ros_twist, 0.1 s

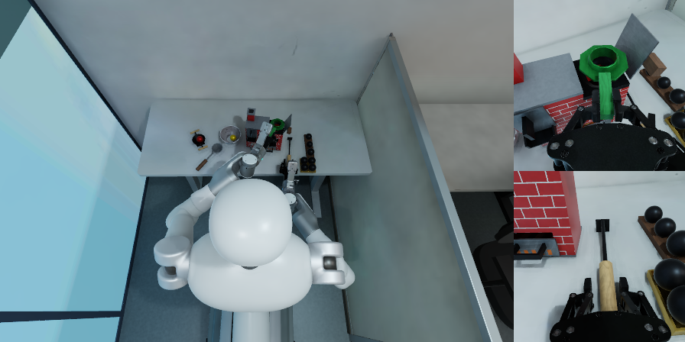R 543 -185 17, 97 -8 -24, -8 -100 0, 34. L 592 -88 197, 85 -40 -34, -43 -90 0, 14. Camera -129 -11 1228, 46 -1 -89, 0 -100 1

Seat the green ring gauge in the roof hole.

right_twist: {linear: {x: -0.002, y: -0.042, z: 0.251}, angular: {x: 0.00, y: 0.00, z: 0.00}}
right_gripper: {position: 0.037}
left_twist: {linear: {x: 0.054, y: 0.013, z: -0.096}, angular: {x: -0.07, y: 0.00, z: 0.08}}
left_gripper: {position: 0.000}
